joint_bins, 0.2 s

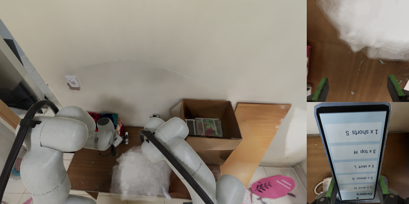R joints 47 56 -22 -113 1 186 43, 616 -53 113, 45 -4 -89, -9 -100 1, 63. L joints -8 18 -1 -149 1 167 72, 422 233 196, -1 0 -100, -99 -17 1, 90. Camera -121 -64 1273, 68 1 -73, -2 -100 -3

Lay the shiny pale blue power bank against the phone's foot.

131 139 124 135 129 136 132 68 128 127 128 127 128 128 128 255
